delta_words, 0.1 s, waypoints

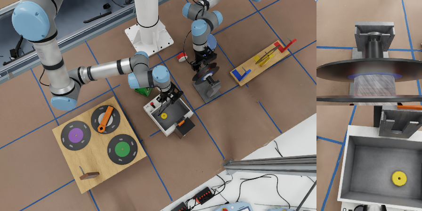R 48 1289 385, 10 99 -10, -71 0 -70, 23. L 265 1295 569, 22 91 -34, -85 0 -52, 65. Camera 1445, 0 97 26, 100 0 0

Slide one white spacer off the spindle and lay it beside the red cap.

R right 42 down 22 near 46 cw 5 close 23 L right 0 tipaway 0 close 39
